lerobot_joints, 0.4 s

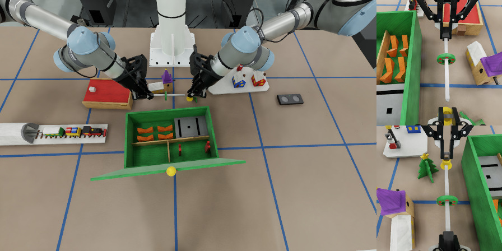R joints 31 -68 100 -51 118 -10, 379 -108 101, 0 47 -88, 100 -1 0, 17. L joints -30 -117 -98 -129 -119 8, 382 71 113, 0 -50 -87, -100 0 0, 16. Camera 804 7 707, -41 7 -91, 6 100 5
{"right_j1.pos": 31.1, "right_j2.pos": -68.4, "right_j3.pos": 100.0, "right_j4.pos": -51.5, "right_j5.pos": 118.3, "right_j6.pos": -9.6, "right_grip.pos": 19, "left_j1.pos": -30.3, "left_j2.pos": -117.2, "left_j3.pos": -97.6, "left_j4.pos": -129.0, "left_j5.pos": -118.6, "left_j6.pos": 8.3, "left_grip.pos": 18}

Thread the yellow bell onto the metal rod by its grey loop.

{"right_j1.pos": 31.1, "right_j2.pos": -68.4, "right_j3.pos": 100.0, "right_j4.pos": -51.5, "right_j5.pos": 118.3, "right_j6.pos": -9.6, "right_grip.pos": 0, "left_j1.pos": -30.1, "left_j2.pos": -117.1, "left_j3.pos": -96.8, "left_j4.pos": -130.0, "left_j5.pos": -118.4, "left_j6.pos": 8.2, "left_grip.pos": 0}
